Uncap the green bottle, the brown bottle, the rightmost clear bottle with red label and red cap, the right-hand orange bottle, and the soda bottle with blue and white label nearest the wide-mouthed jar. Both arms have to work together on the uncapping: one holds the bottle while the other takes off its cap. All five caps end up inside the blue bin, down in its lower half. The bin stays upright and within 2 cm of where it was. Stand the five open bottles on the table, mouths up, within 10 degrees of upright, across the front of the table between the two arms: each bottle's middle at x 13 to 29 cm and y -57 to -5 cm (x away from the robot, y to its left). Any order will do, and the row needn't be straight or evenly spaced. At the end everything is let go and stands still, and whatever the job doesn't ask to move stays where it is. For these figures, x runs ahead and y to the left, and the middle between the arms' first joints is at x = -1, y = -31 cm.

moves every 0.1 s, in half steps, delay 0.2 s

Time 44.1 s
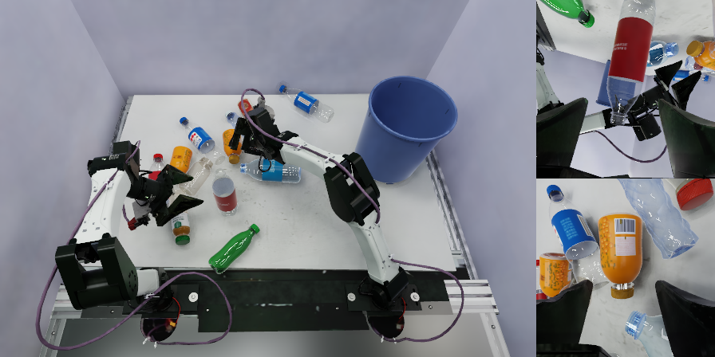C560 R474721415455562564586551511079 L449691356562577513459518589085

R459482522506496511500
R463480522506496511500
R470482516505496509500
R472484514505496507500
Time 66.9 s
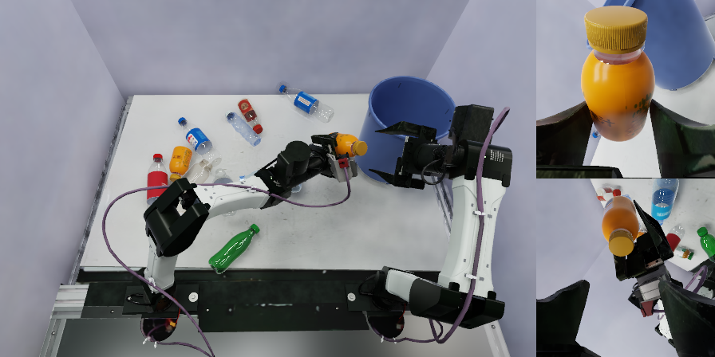C560 R560650361457569558484557419086 L548675385585503552532575442063

R510478515513502492500 L508476499503502492490
R510478515513502492500 L504488497
R510478515513502492500 L504498497
R510480513513502494500 L504502497
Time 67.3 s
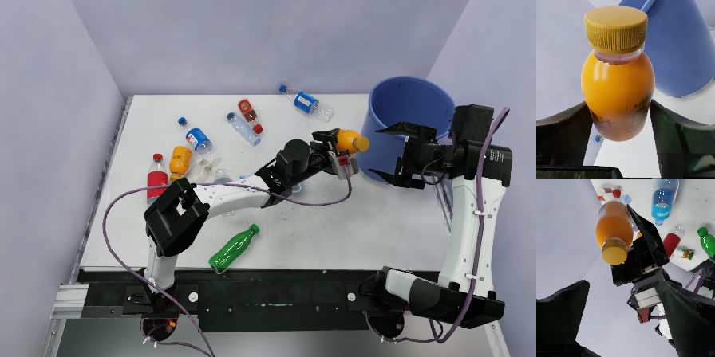C560 R560650361457569558484557420086 L549670386585498552536574443063

R508488511509502495500 L502504498
R505494509508502497500 L502504498
R505494505506500497500 L502504498
R503494506506500497500 L502504498
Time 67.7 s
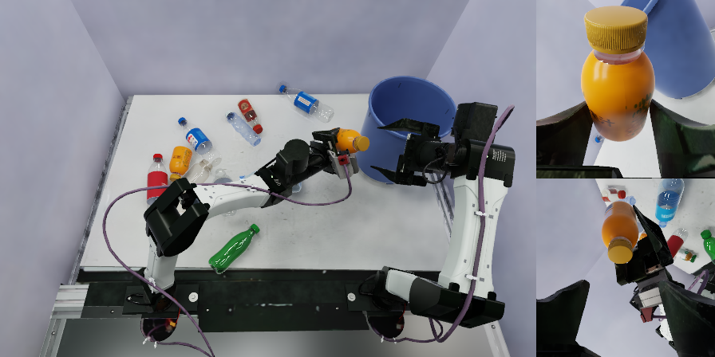C560 R561648362459568560484560421086 L549670386585498552536574443063

R503494504 L502504498
R503494504 L502504498
R488508518506500497483 L502504498
R476518530506500499483 L502504498
R471526537506500499487 L502504498
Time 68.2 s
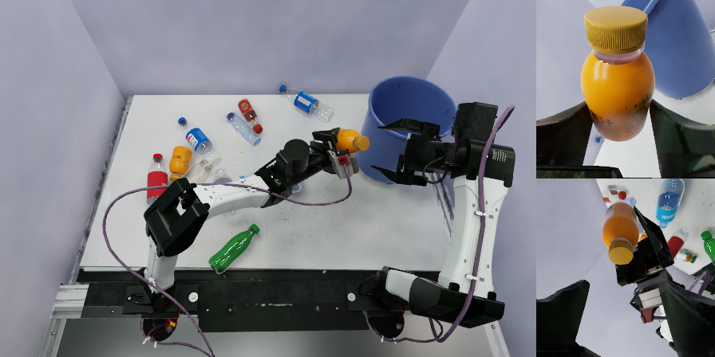C560 R561648363459568561484560422081 L549670386585498552536574443063

R472530532 L502504500
R484526531
R488522528504506501500
R489524524
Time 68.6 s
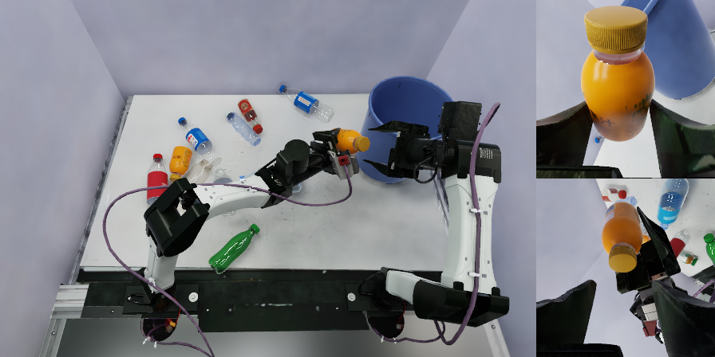C560 R557651367459568561485561422069 L549670385586498552536574443063

R489524522
R490520518
R490520518
R488522516
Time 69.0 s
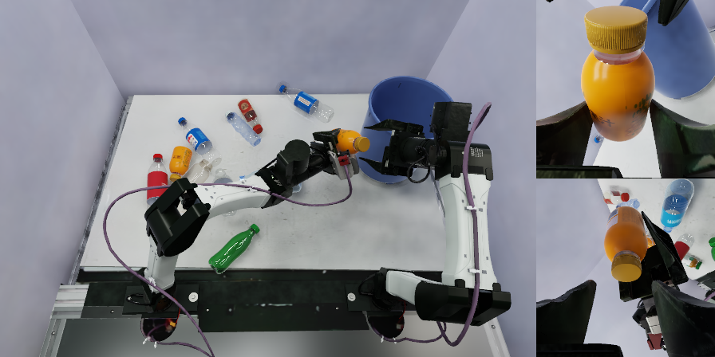C560 R555653370459567562484562423069 L550671385586498552536574443063

R490522514
R492518511
R495516509
R497514507
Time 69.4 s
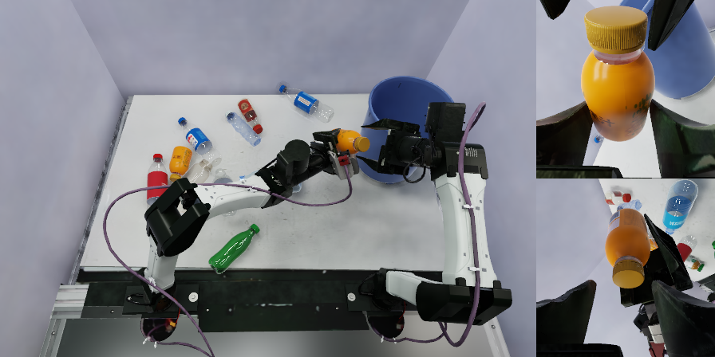C560 R554654371460566563484562424069 L550671385586498552536574443063

R494516503
R494516503
R494518503
R496518503
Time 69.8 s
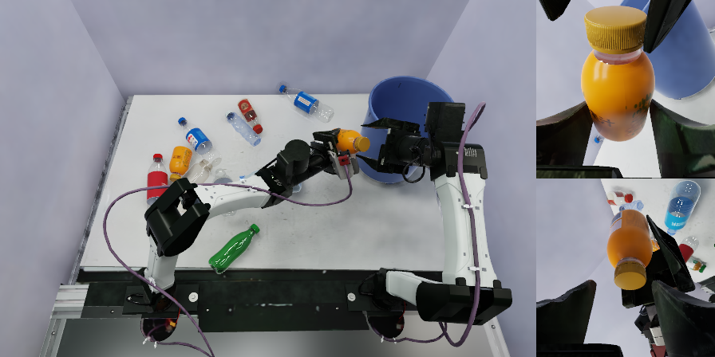C560 R554654372460566564483563424069 L550670385586498552536574443063

R496518503
R496516501
R496516501
R496516503
R496516503
R496516501
R496516501
R496516501
R496516501
R496516501
R496514501
R496506501
hold
R498496500
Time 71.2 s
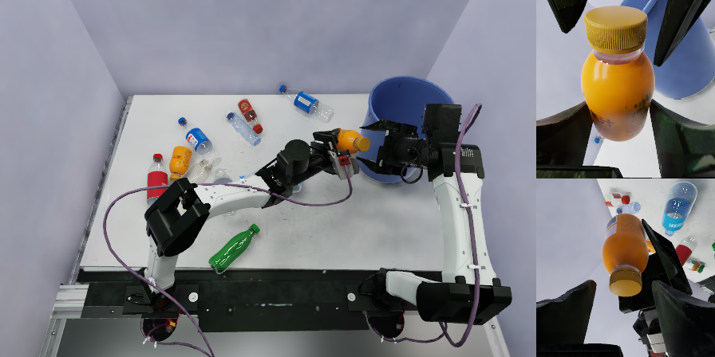C560 R554657372460567562483561423069 L550670385586498552536574443063

hold
hold
hold
R499498496502498500460
R501500494502498500460
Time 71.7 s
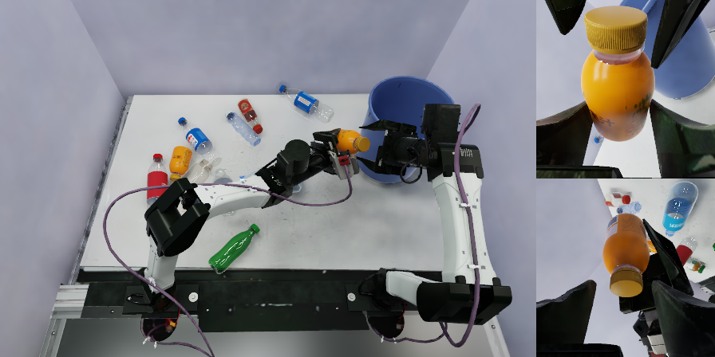C560 R554657372460567563483562423069 L550671385586498552536574443063

R501500492502498500460
R501498496502498500465
R501498496502498500466
R501498496502498500466
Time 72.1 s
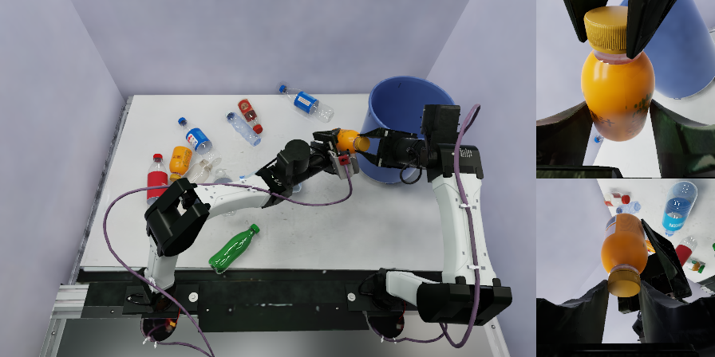C560 R554657372460567562483562423035 L550671385586498552536574443063

R501498496515476480490
R501498496531456459490
R501498496549428432490
R501496496562406412490
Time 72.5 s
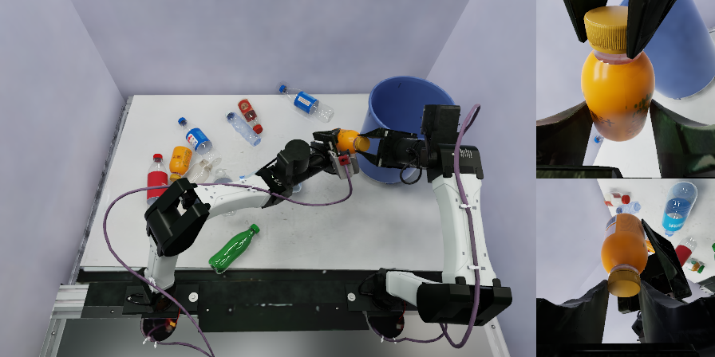C560 R554657372460567563489564424035 L550671385586498551536574443063

R501494496570392399490
R501494496575384390490
R503492495577384388490
R505490495577382388490
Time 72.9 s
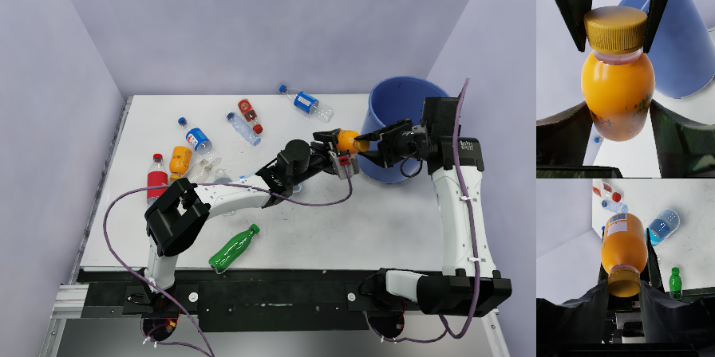C560 R554658371459566563543575450035 L550671385586499552536574443063

R507488491575384392490
R507486491570388397490
R508482487564400408490
R510478486557408417490
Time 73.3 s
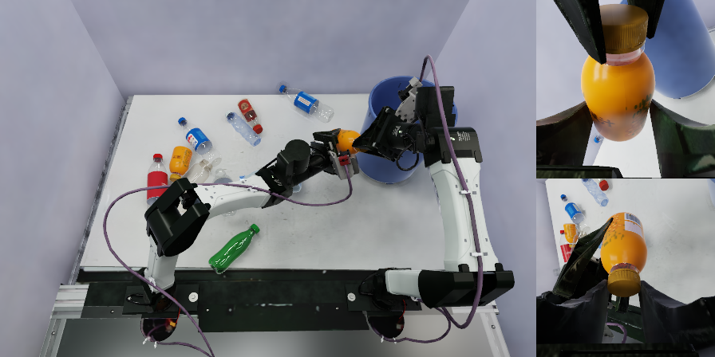C560 R554658371460566564588547507035 L550671385586498551536574443063

R513472480545426435490
R518464473537442448490
R525454462525462466490
R528446456517478479490
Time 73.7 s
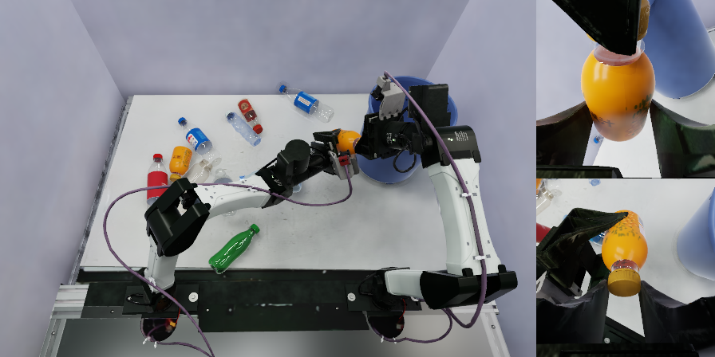C560 R556657370458566562587510547035 L550671385586499551535574443063

R523454464510488488490
R514468474507492495490
R505482481504492497490
R500486488502494500490
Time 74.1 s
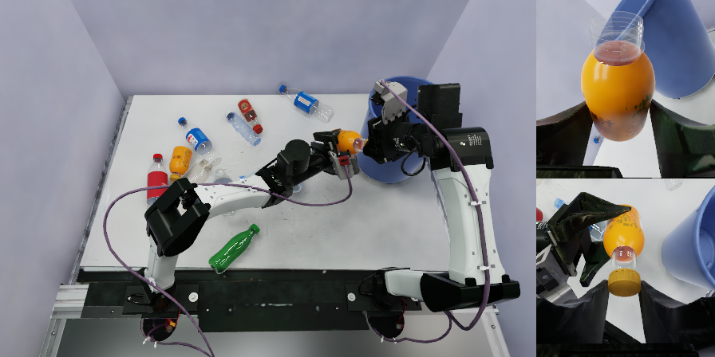C560 R559652366459566563584499555035 L550671385586499551535574443063

R501484490
R499484492
R499482492
R499482494504496501490
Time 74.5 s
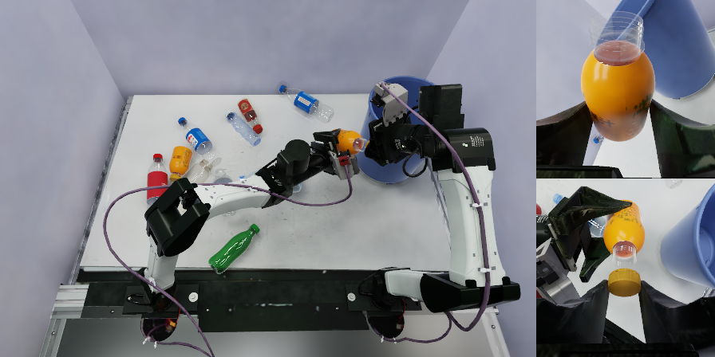C560 R559652365459567562583499555035 L550671385586498551536574443063

R499482494504496501490
R499482494504496501490
R499482494504496501490
R499482494504496501490
R499482494
R499486496
R500494498
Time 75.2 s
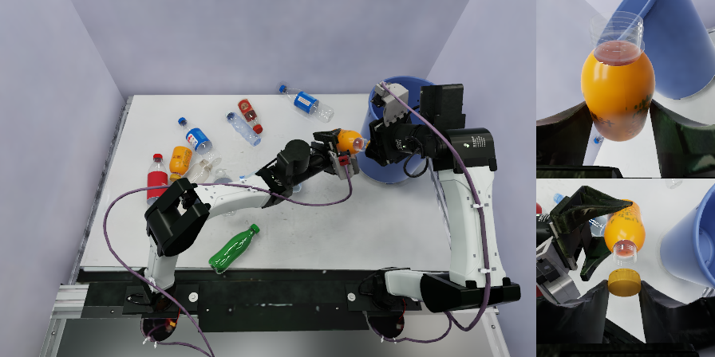C560 R559651364459566563583498556035 L550671385586498551536574443063

hold
hold
hold
R515482508500510502490 L504516497496504503490
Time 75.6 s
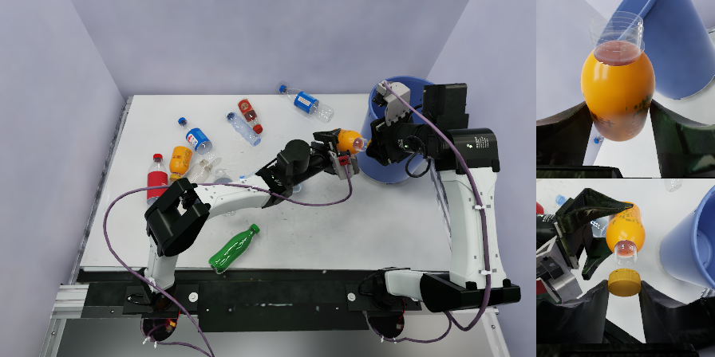C560 R559650364458566563582498557035 L550671385586498551536574443063

R531466516500520500490 L509530493490508503490
R561462548490542499490 L523558475478522503490
R586474577478562499490 L538586456464536501490
R606516608464576499490 L549606436453552497490
R614554621455580498490 L555616421445560494490
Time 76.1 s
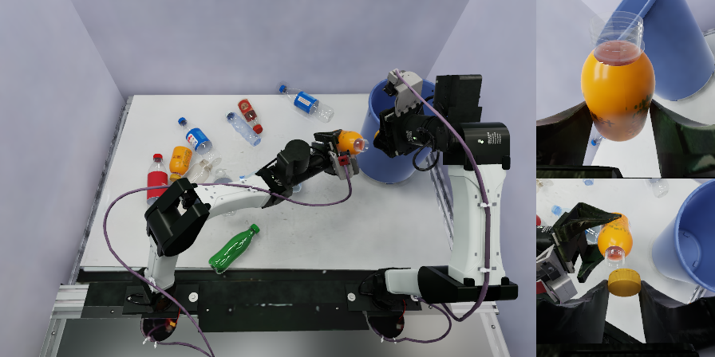C560 R565641369466563569589497546035 L552672383589499546534571438063

R616584615455576498490 L550608410442566488490
R614590607461570497490 L541592409443566482490
R604604592465562497490 L530576399445572480490
R595612583467556497490 L519570394446578477490
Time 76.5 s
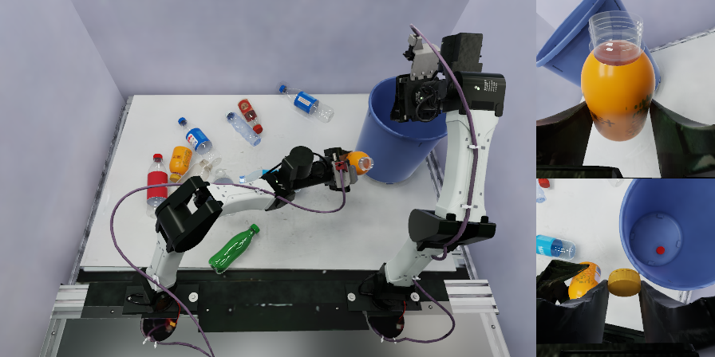C560 R581650390489577563599503514035 L560686372598502520516551415063

R579632573468548501490 L511570383449582485490
R569642573470542502490 L506570374452584493490
R552656555474534504490 L499574369456582504490
R540670541476526503490 L497570369461578510490
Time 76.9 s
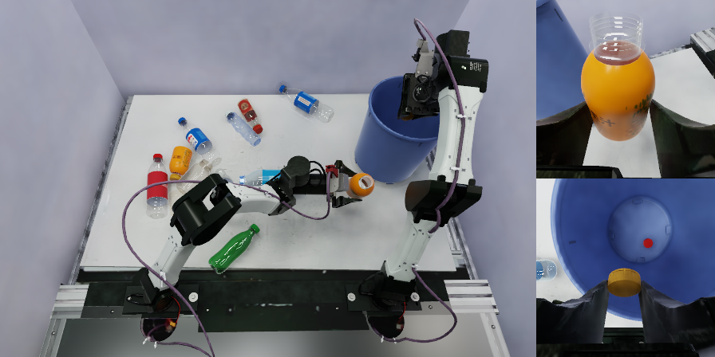C560 R593667402500586551599505491035 L564697357599493486488528405063

R524678511474518502490 L494572388466566515490
R515662492477512497490 L491576406470556518490
R513642490483508494490 L488584431478542517490
R515628490485506492490 L489590453482530517490
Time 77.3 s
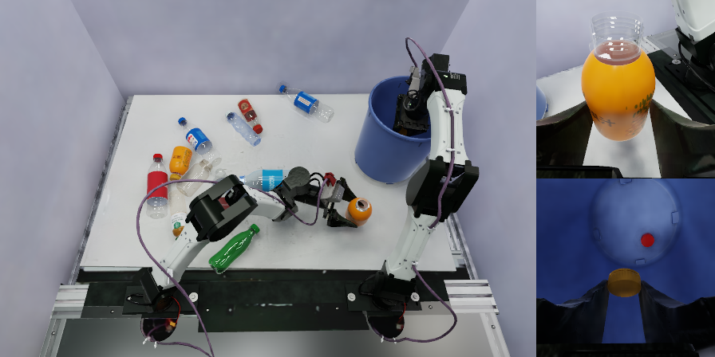C560 R596695404499594533598507483035 L563708342590492458458510410063

R514606498488504490490 L492586475488518512490
R514604498486504490490 L496578484491512509490
R511602492484504490490 L499560490495506505490
R510604484481504493490 L501548494498504502490
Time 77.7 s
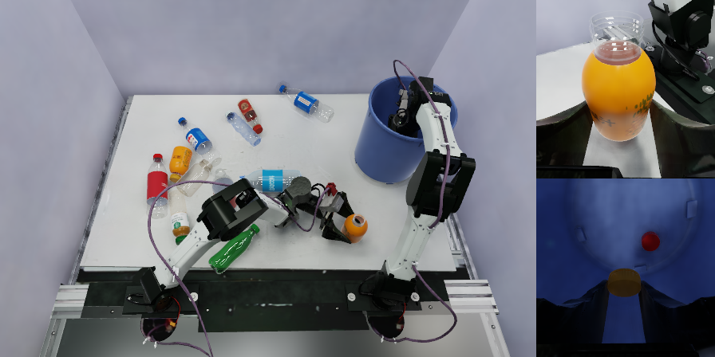C560 R596710403500596528598505482035 L562720337585494448448501414063

R507588479481502493490 L501536496
R507570481485502492490 L501530496
R506550483487502494490 L501524496
R505538481489502494490 L501520496497504505490
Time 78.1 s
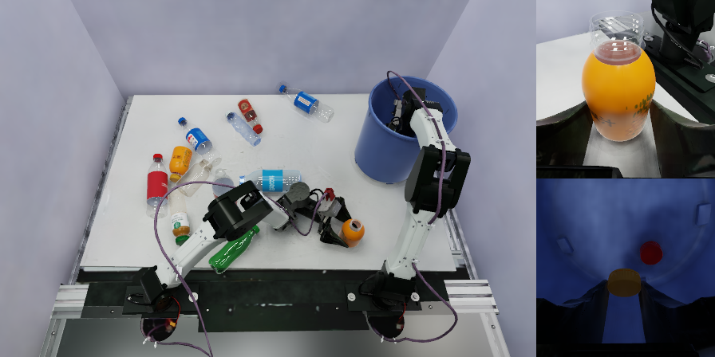C560 R597720402500597523598504481035 L561725337585494448448501415063

R505534481489502494490 L501518496497504505490
R505532479489502494490 L501518496497502507490
R505532477489502494490 L501520496497502507490
R505532477487502494490 L501520496497502507490
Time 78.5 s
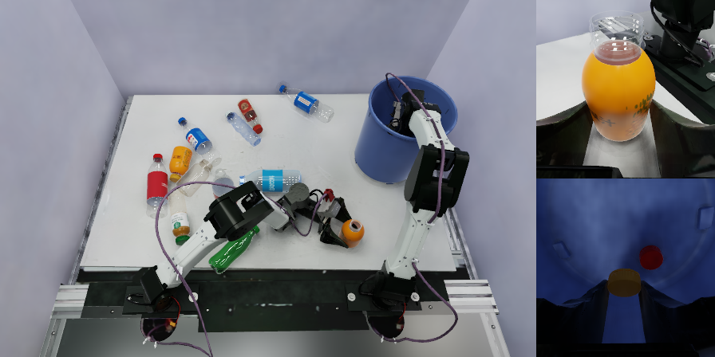C560 R597721403501597523598504481035 L562725337585493447447502415063

R505530477487502494490 L501520496497502507490
R505528477487502494490 L501520496497502507490
R505528477487502494490 L501520496497502507490
R505528477487502494490 L501520496497502507490
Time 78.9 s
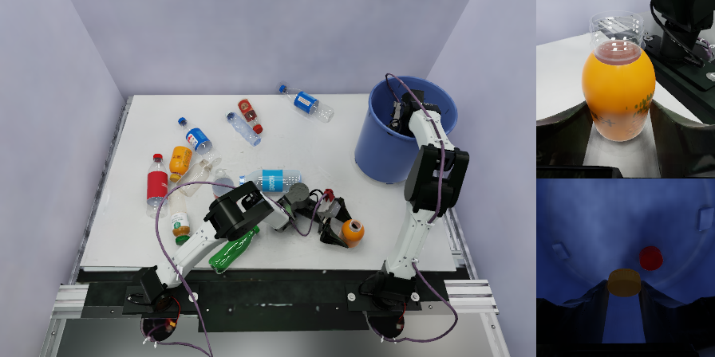C560 R597722403501597523598504481035 L562725337585493447447502415063

R505528477487502494490 L501520496497502507490
R505528477487502494490 L501520496497502507490
R503528477489502495490 L501518496497502507490
R499522480490502497490 L500514498497502507490
R496512488 L500508500
R498504498
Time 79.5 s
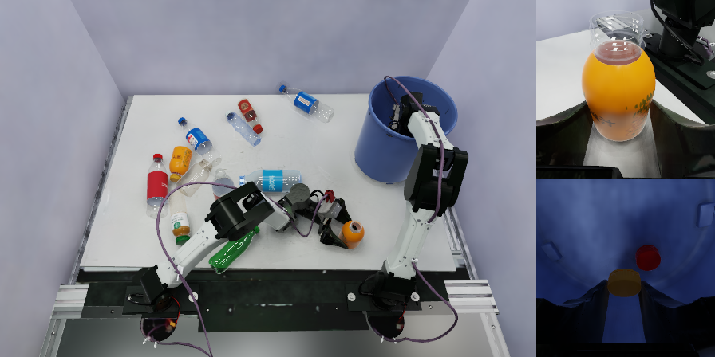C560 R598725400503598519598501480035 L562727336584494447447500415063

R496500499
R496498499
R496498499
R496498499
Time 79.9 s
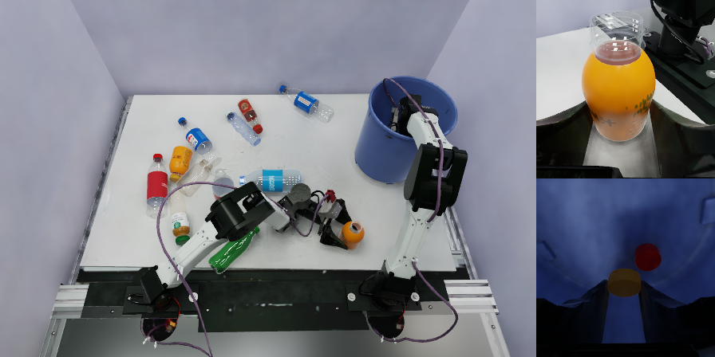C560 R598725400504598518598500480035 L562727336584495446446499416063

R496498499
R496498499
R496498499
R496498499
R496498499
R496498499500500500515 L498502500500500500523
R498498500500500500515 L500500500500500500523
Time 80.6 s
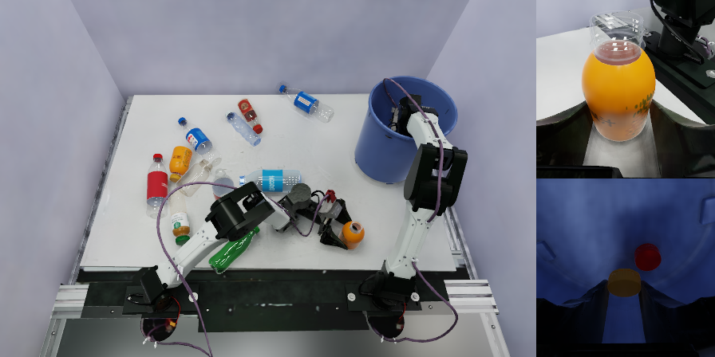C560 R598725400504598518598500480035 L562727336584495446446500416063

R498498500500500500515 L500500500500500500522
hold
R501476504504502501500 L494488503
R501454510508502501500 L491476505
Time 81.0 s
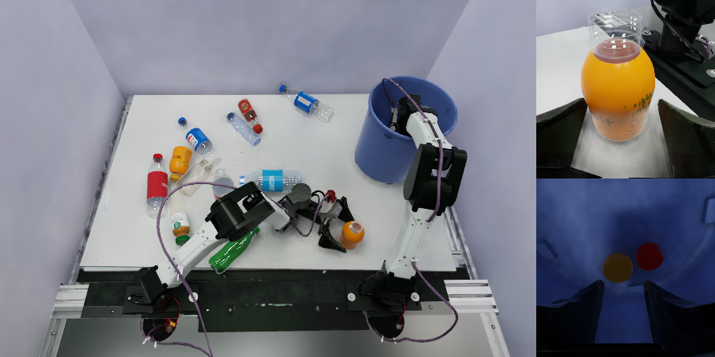C560 R598725400504598518598500480049 L562727336584495446446499416085

R500410516518502501500 L481456511
R502368526529504502500 L473434512
R503334534538504501500 L462406520
R501310536545506502500 L456378531
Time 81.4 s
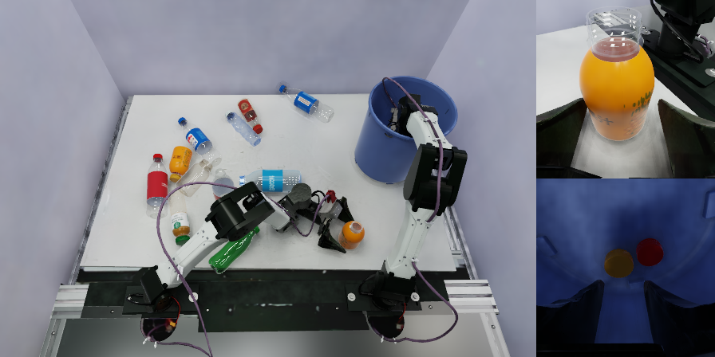C560 R598722400504598517598500480049 L561728336584496445445497416085

R501318536545506504500 L445356542501498494500
R499340533541504504500 L436352546498498498500
R493346533539500506500 L438346531489496508500
R485340537541496504500 L446342518482494515500
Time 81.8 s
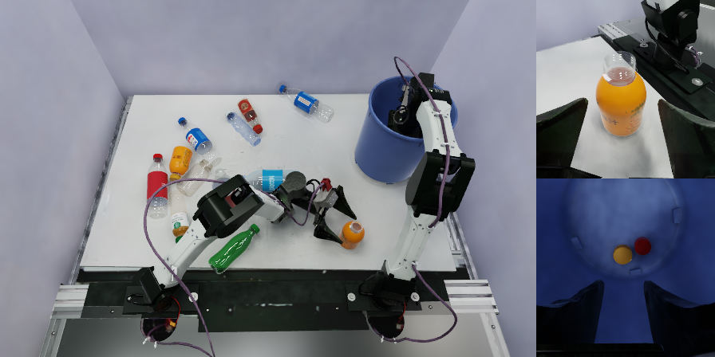C560 R598700406506594535598502478049 L555711341584495446446501416085

R469316535548488499500 L462370501469482525500
R454308529554480494500 L473404492460472534500
R424320505549466491500 L475466492451454550500
R401320488548456485500 L479510497446442558500
